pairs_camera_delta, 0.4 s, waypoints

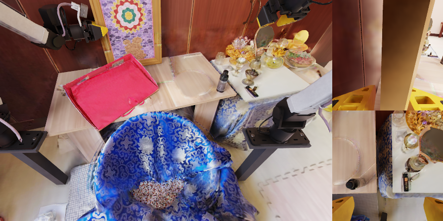R 367 -306 576, -15 20 97, 97 -18 19, 70. L -269 -358 718, 92 -27 28, 39 63 -67, 26. Camera 507, 1 -67 -74

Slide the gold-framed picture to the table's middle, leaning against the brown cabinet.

R: position x=-60 y=+13 z=+22 rotation rx=+1.5 ry=-10.2 rz=-5.5 grip=-12 | L: position x=-7 y=-13 z=-7 rotation rx=+0.8 ry=-6.6 rz=-8.0 grip=+1
